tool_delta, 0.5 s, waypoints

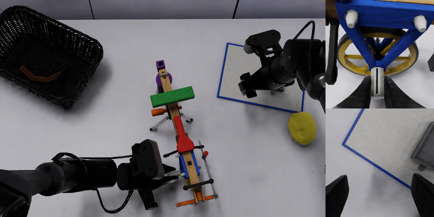R 224 837 428, -16 96 21, 93 8 35, 67. L 17 882 226, 80 57 18, 24 -4 -97, 14. Camera 931, 0 92 40, 100 0 0

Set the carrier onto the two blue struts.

R516564523482502542501 L500500500500500500486
